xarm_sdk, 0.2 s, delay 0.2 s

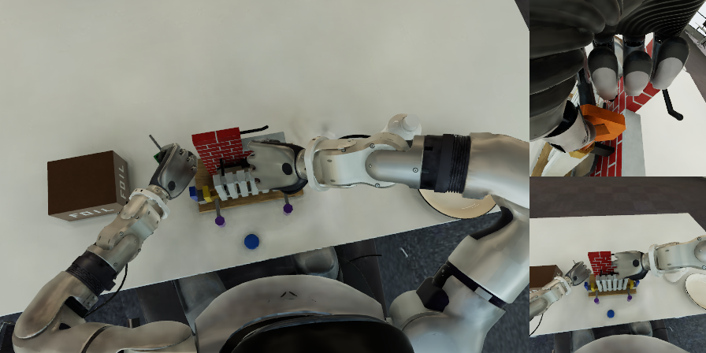R 253 -10 176, 37 -13 -92, 1 -99 14, 8, tips -3 -79 133, -5 -102 133, 3 -76 82, 19 -75 79, 34 -83 75. L 317 194 60, 60 42 -68, 57 -82 -1, 55, tips -14 64 135, -15 132 132, 1 81 78, 15 83 79, 31 83 74. Camera 83 26 718, 28 -2 -96, -8 -100 0
right.set_servo_cartesian([252.8, -9.7, 176.0, 171.1, -21.5, 3.9])
right.set_gripper_position(86)
right.move_thumb(-2.6, -79.1, 132.9)
right.move_index(-5.4, -101.7, 133.0)
right.move_middle(3.2, -75.5, 82.1)
right.move_ring(19.2, -75.3, 79.0)
right.move_little(34.1, -82.8, 74.7)
left.set_servo_cartesian([317.3, 194.0, 59.9, -179.3, -47.2, 34.1])
left.set_gripper_position(541)
left.move_thumb(-14.2, 64.4, 135.2)
left.move_index(-14.7, 132.2, 131.8)
left.move_middle(1.3, 81.4, 77.8)
left.move_ring(15.0, 82.9, 79.1)
left.move_little(31.0, 82.5, 73.9)

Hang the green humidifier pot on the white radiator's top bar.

right.set_servo_cartesian([254.3, -17.8, 174.5, 171.0, -21.4, 37.4])
right.set_gripper_position(0)
left.set_servo_cartesian([317.4, 194.3, 59.8, -179.4, -47.3, 34.3])
left.set_gripper_position(584)
left.move_thumb(-14.0, 65.1, 135.1)
left.move_index(-14.5, 131.4, 131.9)
